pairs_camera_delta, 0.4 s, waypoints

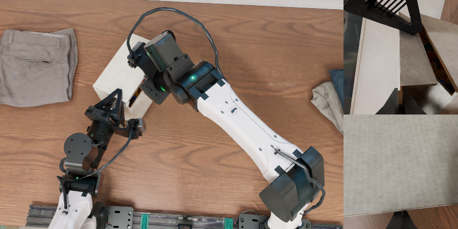R -59 -91 763, -46 -10 88, 61 -76 23, 0. L -135 -51 745, 34 -88 33, 19 40 89, 3. Camera 921, 0 -30 -96

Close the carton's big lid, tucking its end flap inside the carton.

R: position x=+5 y=+4 z=-1 rotation rx=+0.0 ry=-0.6 rz=-0.2 | L: position x=-3 y=-4 z=-4 rotation rx=-3.9 ry=+3.5 rz=-1.2 grip=-3
